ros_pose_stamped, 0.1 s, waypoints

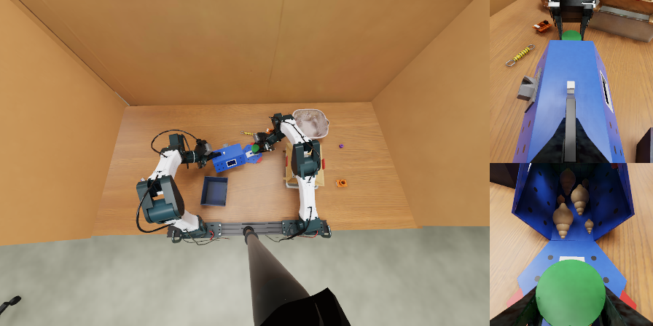R 412 -37 54, -26 76 -59, 95 32 -1, 43. L 347 173 132, 26 -84 -48, -95 -30 2, 6. Camera 19 35 896, 35 -1 -94, -2 -100 0
right_pose: {position: {x: 0.4120, y: -0.0367, z: 0.0544}, orientation: {x: -0.524, y: -0.721, z: -0.260, w: 0.371}}
right_gripper: {position: 0.0431}
left_pose: {position: {x: 0.3470, y: 0.1729, z: 0.1316}, orientation: {x: 0.696, y: -0.504, z: 0.407, w: 0.309}}
left_gripper: {position: 0.0060}

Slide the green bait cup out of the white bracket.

right_pose: {position: {x: 0.4164, y: -0.0447, z: 0.0490}, orientation: {x: -0.529, y: -0.721, z: -0.258, w: 0.365}}
right_gripper: {position: 0.0000}
left_pose: {position: {x: 0.3465, y: 0.1739, z: 0.1325}, orientation: {x: 0.699, y: -0.502, z: 0.409, w: 0.305}}
left_gripper: {position: 0.0000}
